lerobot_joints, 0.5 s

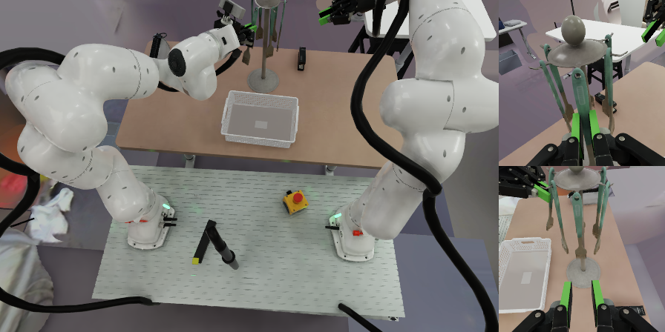R joints 63 8 -68 -101 63 96 -100, 594 -213 346, 7 82 -57, 100 -9 -1, 28. L joints -51 -7 14 -142 -8 207 11, 539 33 334, 78 -54 -30, -57 -82 0, 13. Camera -258 -5 980, 40 2 -91, 6 -100 0
{"right_j1.pos": 63.3, "right_j2.pos": 7.6, "right_j3.pos": -68.0, "right_j4.pos": -100.9, "right_j5.pos": 63.3, "right_j6.pos": 95.8, "right_j7.pos": -99.7, "right_grip.pos": 31, "left_j1.pos": -51.0, "left_j2.pos": -7.3, "left_j3.pos": 13.8, "left_j4.pos": -141.5, "left_j5.pos": -8.4, "left_j6.pos": 207.4, "left_j7.pos": 10.8, "left_grip.pos": 15}

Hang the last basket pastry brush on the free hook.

{"right_j1.pos": 63.3, "right_j2.pos": 7.6, "right_j3.pos": -68.0, "right_j4.pos": -100.9, "right_j5.pos": 63.3, "right_j6.pos": 95.8, "right_j7.pos": -99.7, "right_grip.pos": 31, "left_j1.pos": -28.7, "left_j2.pos": -17.8, "left_j3.pos": -10.1, "left_j4.pos": -140.8, "left_j5.pos": -25.6, "left_j6.pos": 185.3, "left_j7.pos": 23.8, "left_grip.pos": 31}
